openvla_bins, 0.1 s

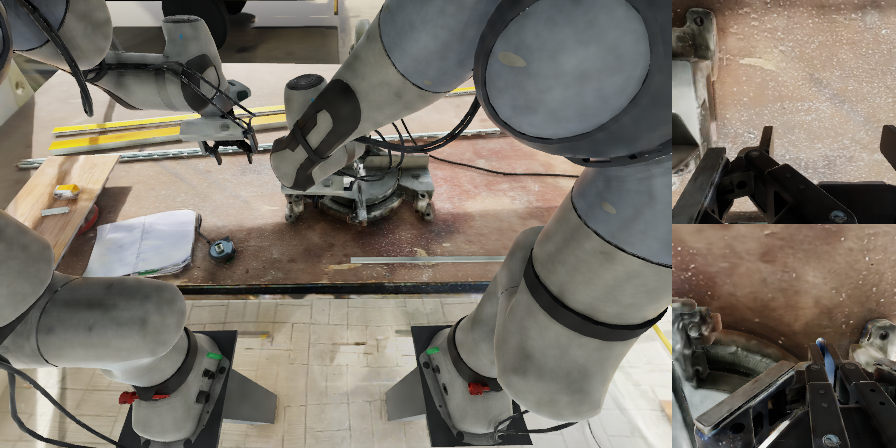R -54 -58 785, 0 57 82, -100 -2 2, 8. L -281 -173 797, 0 59 81, -100 4 -3, 82. Camera 705, -1 -59 -81

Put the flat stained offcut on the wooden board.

126 128 128 128 128 128 0 128 128 128 128 128 128 236
